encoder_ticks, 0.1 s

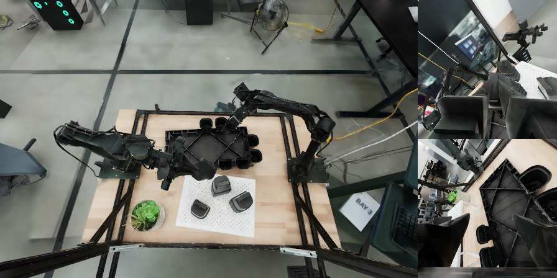R joints -38 105 85 -42 -47 4, 165 -50 195, -39 71 -59, 70 -19 -69, 79. L joints -15 68 65 -11 -3 42, -105 72 378, -23 -95 -22, -68 32 -66, 11. Camera -257 21 941, 43 1 -90, 2 -100 0
1614,3243,3017,1570,1509,2094,79,1879,2817,2787,1923,2015,2530,11

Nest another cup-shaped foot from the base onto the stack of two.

1611,3334,3138,1474,1650,1870,79,1815,2898,2925,1752,1999,2340,0
